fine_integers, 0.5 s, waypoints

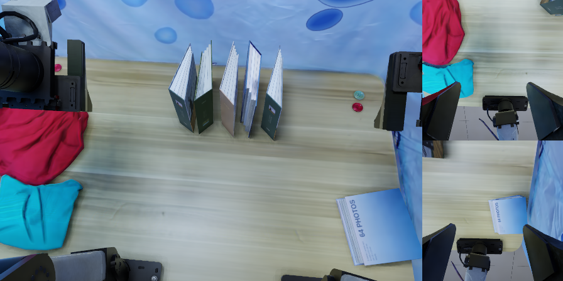R 273 -272 312, 45 2 -89, 2 -100 -1, 87. L 271 282 308, 43 1 -90, 1 -100 -1, 87. Camera 54 -5 730, 37 7 -93, 9 -100 -4
27320,-27218,31220,-30426,-248,-7175,8700,27103,28215,30756,-30513,-171,-6934,8700

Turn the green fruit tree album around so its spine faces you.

29912,-22097,30326,-30251,687,-8211,7369,27103,28215,30756,-30513,-171,-6934,8700
